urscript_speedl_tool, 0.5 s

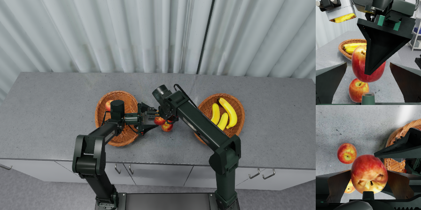R -5 795 444, -25 94 24, -97 -24 -9, 67. L -27 793 445, 99 9 8, 9 -1 -100, 83. Camera 976, -2 84 55, 100 2 0

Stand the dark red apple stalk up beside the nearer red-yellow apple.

speedl(in_tool([0.084, -0.059, 0.060, 0.00, 0.00, 0.00]), a=5) # right
rq_move(172) # right
speedl(in_tool([0.001, 0.000, -0.075, 0.00, 0.00, 0.01]), a=5) # left
rq_move(0) # left
